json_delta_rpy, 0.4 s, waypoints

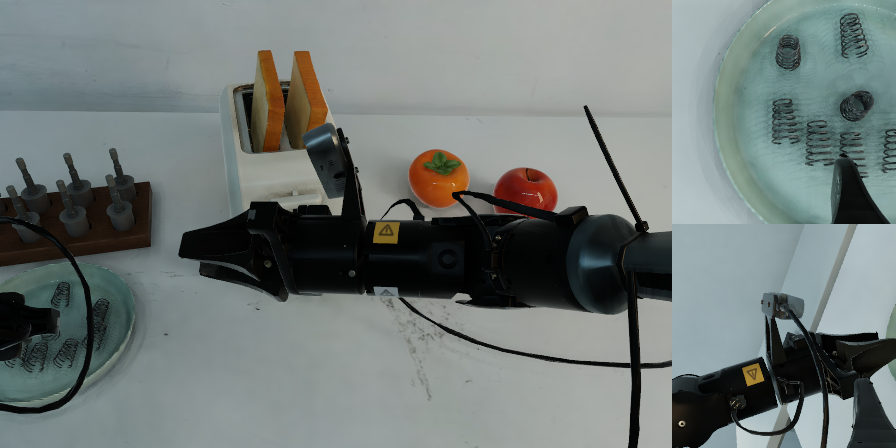R 333 122 185, 18 97 -17, 36 -22 -90, 29. L 332 320 81, 55 5 -84, 8 -100 -1, 30. Camera 19 29 507, 73 -2 -68, -1 -100 2

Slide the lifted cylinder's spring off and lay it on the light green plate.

{"right": {"position": {"x": -6.7, "y": -7.0, "z": 2.6}, "rotation": {"roll": -0.2, "pitch": -1.1, "yaw": 1.1}, "grip": 0.30}, "left": {"position": {"x": -5.7, "y": 1.4, "z": 31.6}, "rotation": {"roll": 0.1, "pitch": -3.7, "yaw": 0.5}, "grip": 0.48}}
